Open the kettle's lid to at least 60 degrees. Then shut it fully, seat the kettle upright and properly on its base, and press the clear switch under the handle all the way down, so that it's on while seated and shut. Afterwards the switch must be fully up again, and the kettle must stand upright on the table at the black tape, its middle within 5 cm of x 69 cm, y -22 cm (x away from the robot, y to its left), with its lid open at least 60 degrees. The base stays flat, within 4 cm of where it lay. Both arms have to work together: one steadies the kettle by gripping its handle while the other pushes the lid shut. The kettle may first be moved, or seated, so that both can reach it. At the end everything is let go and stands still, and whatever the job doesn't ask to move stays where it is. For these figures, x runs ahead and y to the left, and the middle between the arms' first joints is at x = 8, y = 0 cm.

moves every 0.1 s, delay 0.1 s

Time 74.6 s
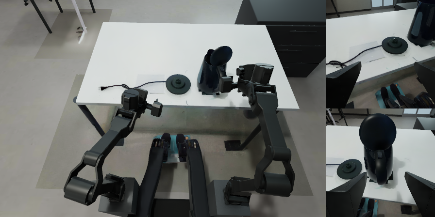C558 R577659391494550586600500507060 L486681381533546582593500463086

done
